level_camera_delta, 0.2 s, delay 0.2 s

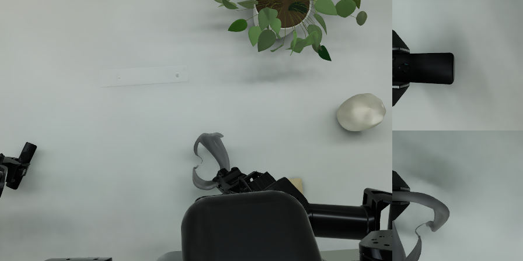R 68 1100 29, -37 92 13, -42 -29 86, 9. L -537 1137 79, 7 98 16, -93 1 37, 36. Camera 1186, 0 99 16, 100 0 0

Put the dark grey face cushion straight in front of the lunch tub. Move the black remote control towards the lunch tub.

R539475500501499500491 L541458505500495501464
